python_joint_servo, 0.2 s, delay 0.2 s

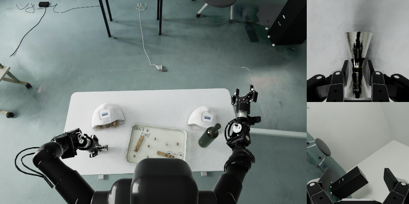R joints 49 -25 43 15 12 26 22, 620 -526 294, 97 -22 14, -24 -51 82, 87. L joints -77 47 42 -74 -49 -4 30, 313 357 24, 7 -21 -97, -99 -9 -6, 32. Camera 13 0 1235, 47 1 -88, 2 -100 0
right.servo_j([0.857, -0.444, 0.759, 0.265, 0.201, 0.460, 0.379])
right.gripper.move(0.087)
left.servo_j([-1.348, 0.817, 0.736, -1.283, -0.858, -0.077, 0.522])
left.gripper.move(0.032)

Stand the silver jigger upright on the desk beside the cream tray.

left.servo_j([-1.485, 0.636, 0.793, -1.425, -0.909, 0.383, 0.456])
left.gripper.move(0.033)
